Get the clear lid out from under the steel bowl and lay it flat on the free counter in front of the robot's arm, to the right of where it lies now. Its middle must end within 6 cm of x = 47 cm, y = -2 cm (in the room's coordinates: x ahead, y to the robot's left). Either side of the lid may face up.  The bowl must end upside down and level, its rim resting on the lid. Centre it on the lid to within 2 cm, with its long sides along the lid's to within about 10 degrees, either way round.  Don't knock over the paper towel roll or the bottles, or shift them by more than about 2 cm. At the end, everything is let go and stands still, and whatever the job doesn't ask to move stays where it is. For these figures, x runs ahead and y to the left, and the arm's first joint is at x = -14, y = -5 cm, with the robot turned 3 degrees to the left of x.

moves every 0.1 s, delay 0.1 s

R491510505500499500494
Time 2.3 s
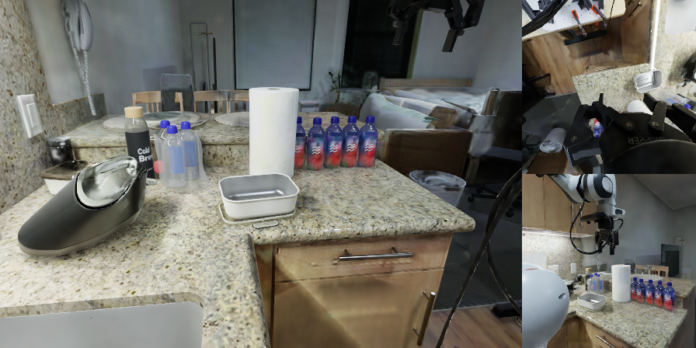C521 R573497395488599506401488502089e626430279

R481521510499497500494
R474529514499496500500
R468535517499495500495
R466536519499495500495
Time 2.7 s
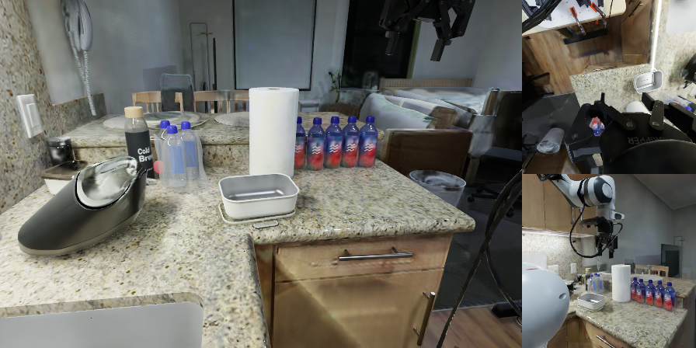C521 R569502397489599506401489500083e625429283

R466534519499495501500
R466533519499495501494
R465531520499495501494
R466529520499495501500
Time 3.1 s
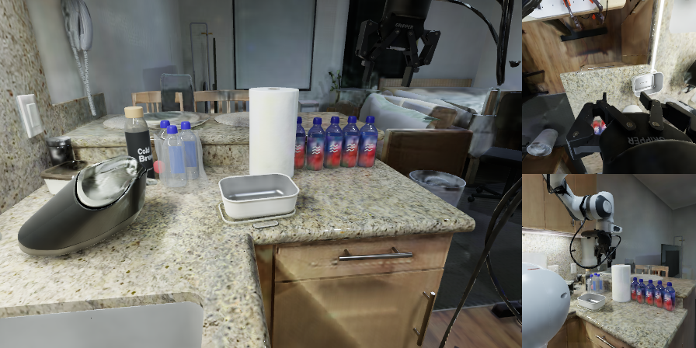C521 R562512401489599504401489496077e622428291

R465529521499495501495
R465530522499495501495
R466529523499495500500
R465530523499495500495
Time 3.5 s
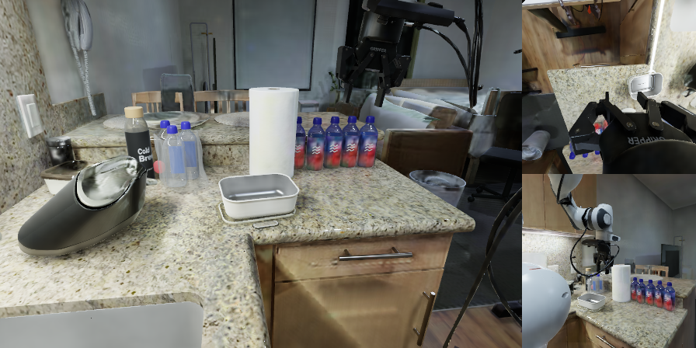C521 R553522405488599502401488492066e618428302

R465531524500495499495
R466530524500495499500
R466531524500495499494
R465531525500495500494
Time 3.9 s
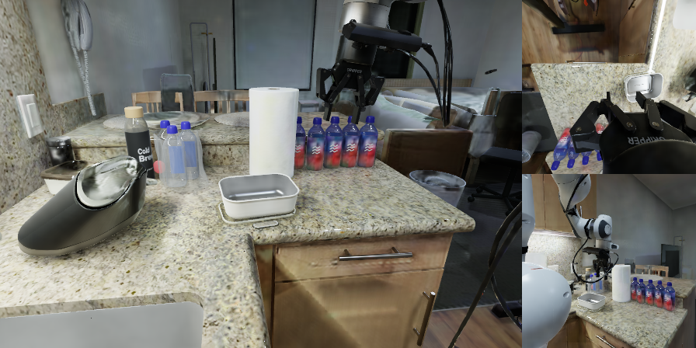C521 R543533410488599500402488486061e613430315

R466530524500496500500
R465531524500496499495
R465531524500496499495
R466529523500497499500
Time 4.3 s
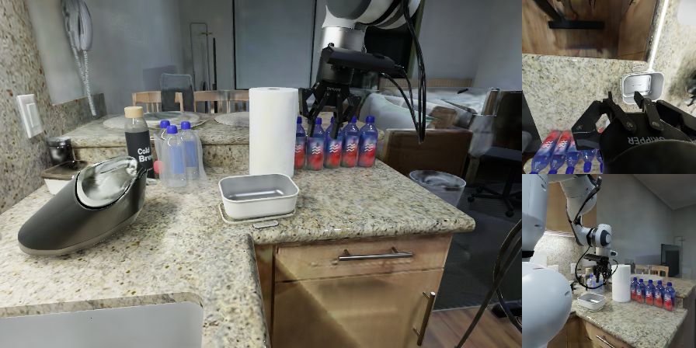C521 R534542415488599498403488481052e608434326

R473522520
R477518518500499500495
R480514516501499500495
R482512515
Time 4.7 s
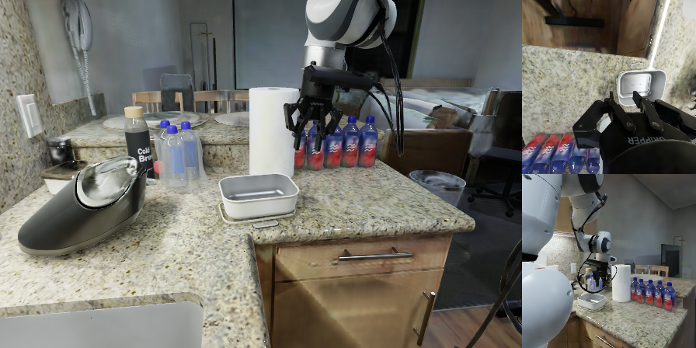C521 R528550419488599496403488478049e604439334

R483511513501499499500
R485509512
R487508511501499499500
R488507510
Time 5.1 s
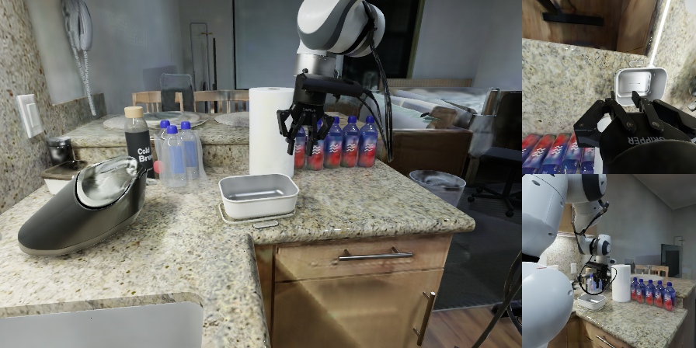C521 R524554421488599496404487476045e602442339

R490506509
R490506509
R491505509
R493503508
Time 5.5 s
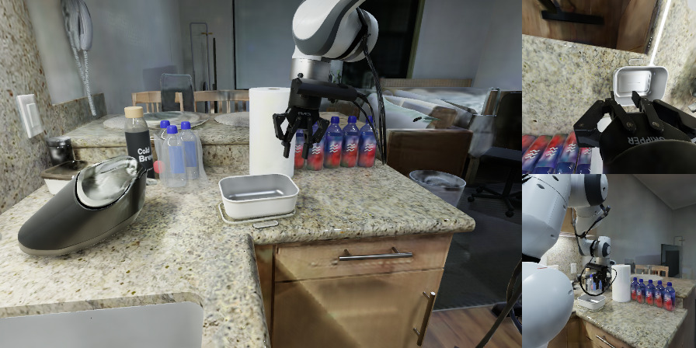C521 R522556423488599495404487475045e600444341

R494501507
R496500506
R497499505
R497499505
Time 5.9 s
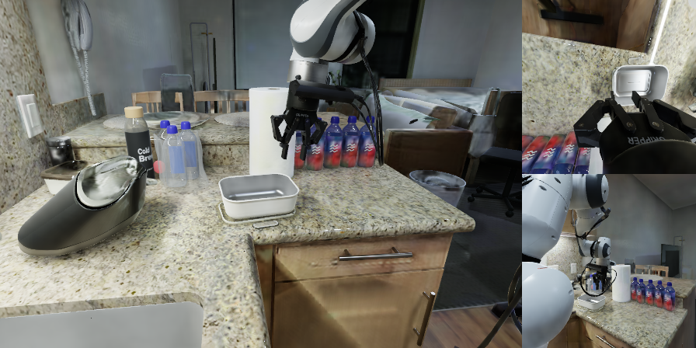C521 R521557423488599495404487475045e600445342

R497499504
R497499504
R498500503
R500500502
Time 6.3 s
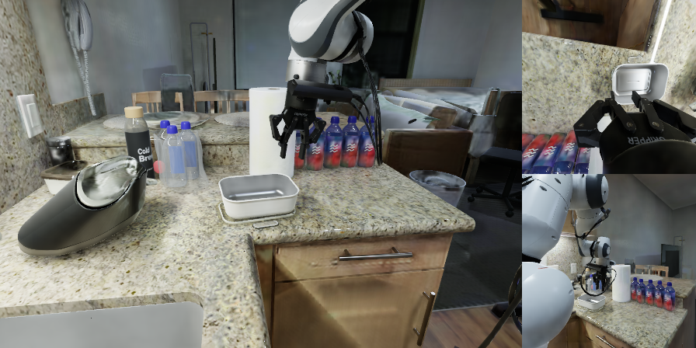C521 R520556424489599497404488476045e599445342

hold
hold
hold
hold
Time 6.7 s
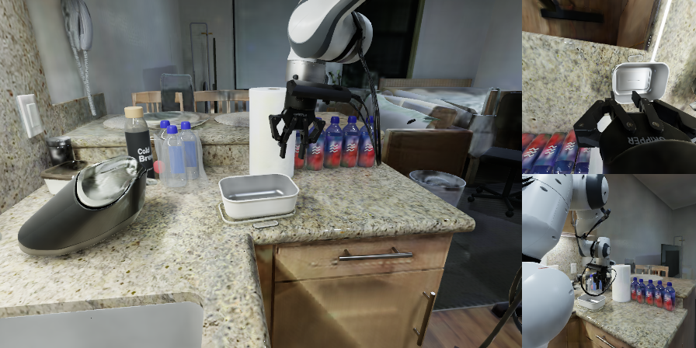C521 R520557425489599497404488476045e599445343

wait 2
R499514500502499500500
R497529501505499500500
R496539501506499500500
R497546499505500500500
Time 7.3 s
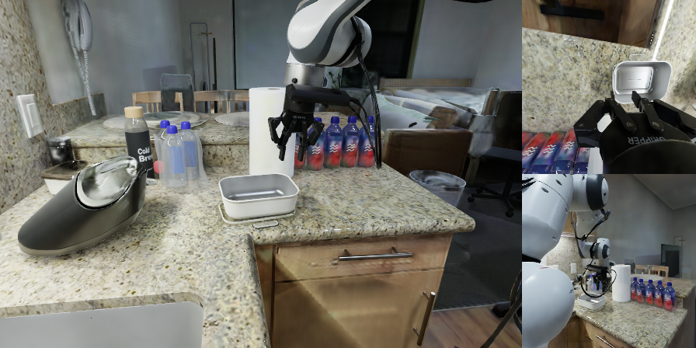C521 R520558425489599499404489475045e599446343

R498546498504500500500
R501542498
R502537498
R503525499
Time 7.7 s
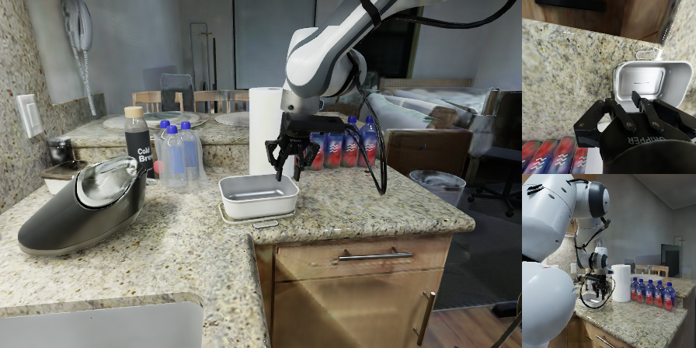C521 R518573425489599503404491474045e595451347

R503514499501500500460
R502504499501501500460
R502499498501501501460
R501498498501501501469
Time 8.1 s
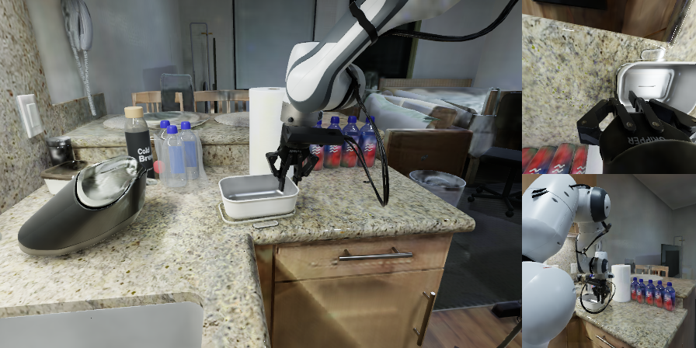C521 R518579426490599503404491474026e594453349

R502498498501500501479
R501499496500500500489
R501499496500500500495
R501499496500500500495
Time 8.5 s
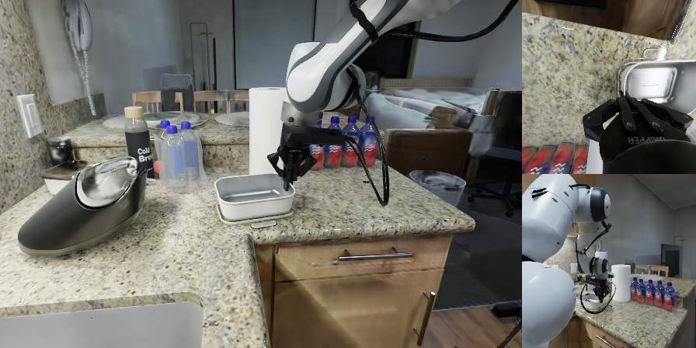C521 R518579426489599504404491474005e594453349

R501499496500500500495
R501499496
R501499496
R501499497
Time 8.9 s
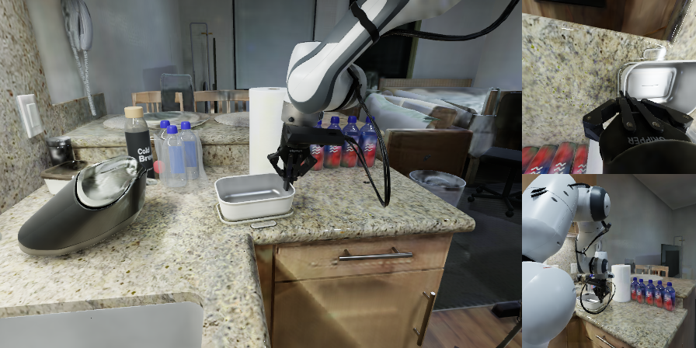C521 R518578426489599505404490474005e594453349

R501500498
R501491499
R501482500
R501474500
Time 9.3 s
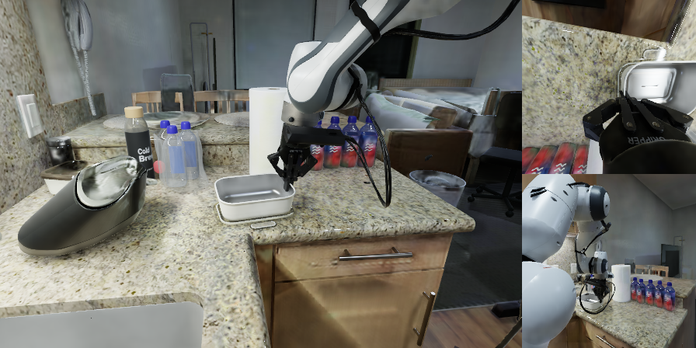C521 R518578425489599504404491475005e594452348

R501467501
R502472501
R502480501
R502489501
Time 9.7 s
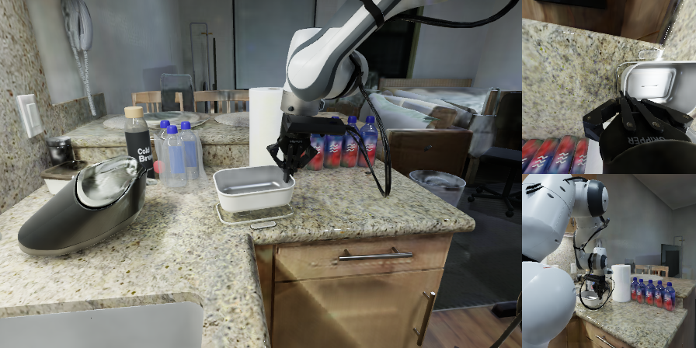C521 R518571425490599505404491474005e595449346

R502495501
R502497502
R501497503
R500496503
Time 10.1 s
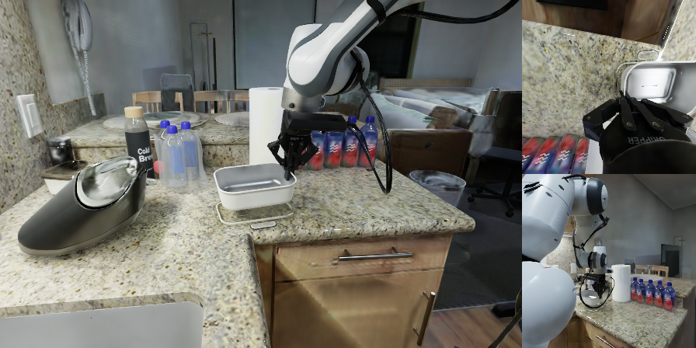C521 R519570424490599505404492474005e596449345

R499496502
R497497502
R497498501
R497499501
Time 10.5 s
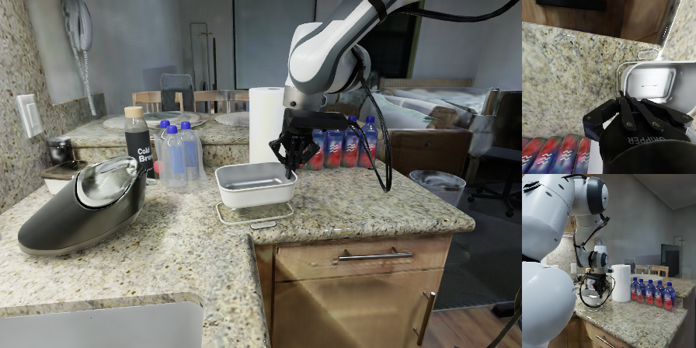C521 R519569425490599504404491475005e596448345

R498501501
hold
R500502501
R500502501
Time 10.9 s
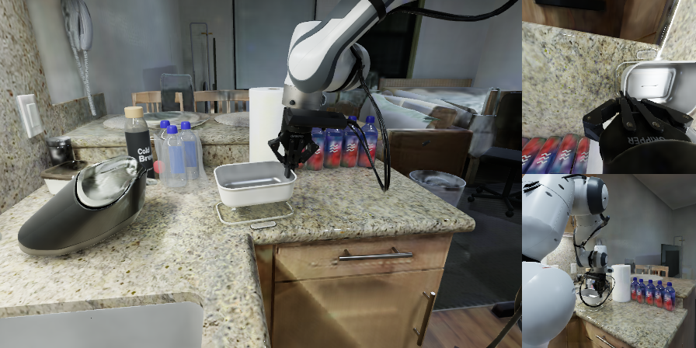C521 R519569425489599504404491475005e596448345

R500502501
R500502501
R500502501
R499502501
R499502501
R499502501
hold
